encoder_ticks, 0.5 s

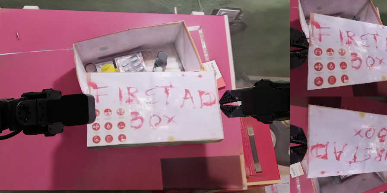R joints -75 -86 73 -134 -26 31 53, 401 -221 171, 24 44 -87, 95 8 30, 0. L joints -93 63 -78 -145 69 71 -12, 372 102 173, 32 -39 -86, -95 -9 -31, 0. Camera 150 6 859, 36 -6 -93, 1 -100 7
1198,1072,2877,522,1748,2406,2650,0,989,2763,1156,400,2829,2858,1915,0

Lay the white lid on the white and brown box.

1209,1380,2819,911,1890,2255,2817,0,983,2714,1116,572,2715,2822,1834,0
